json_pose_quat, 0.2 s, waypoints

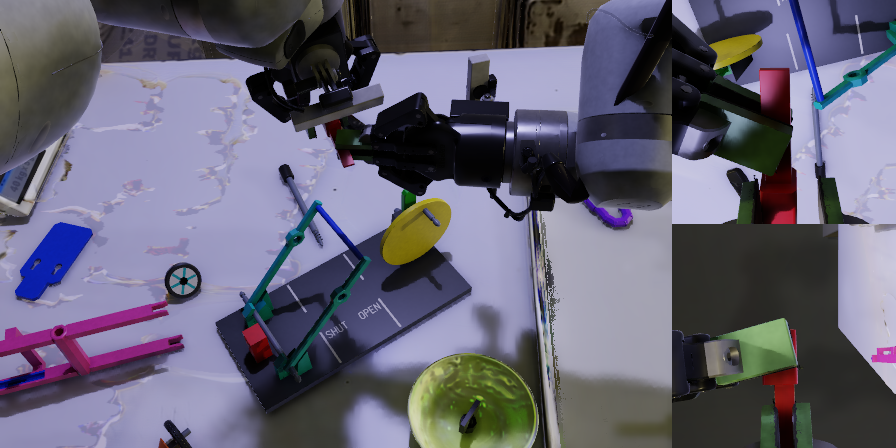R 512 94 330, 10 100 -2, 0 -2 -100, 9. L 543 123 336, 14 -3 -99, -39 92 -8, 32. Camera -8 13 846, 62 13 -78, 9 -99 -9
{"right": {"position": [0.512, 0.094, 0.330], "rotation": [0.699, -0.713, 0.035, -0.034], "gripper": 0.009}, "left": {"position": [0.543, 0.123, 0.336], "rotation": [0.065, -0.202, 0.977, -0.029], "gripper": 0.032}}

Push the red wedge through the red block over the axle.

{"right": {"rotation": [0.699, -0.713, 0.034, -0.035], "gripper": 0.000}, "left": {"position": [0.545, 0.119, 0.332], "rotation": [0.060, -0.193, 0.979, -0.032], "gripper": 0.031}}
